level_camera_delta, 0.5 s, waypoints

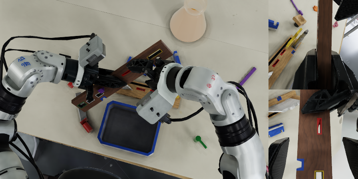R 13 688 215, -63 70 33, -61 -71 35, 61. L -28 735 213, 92 37 -12, 10 -53 -84, 10. Camera 918, 0 97 25, 100 0 0

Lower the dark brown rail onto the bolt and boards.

R496504502500500500499 L500497500500500499490
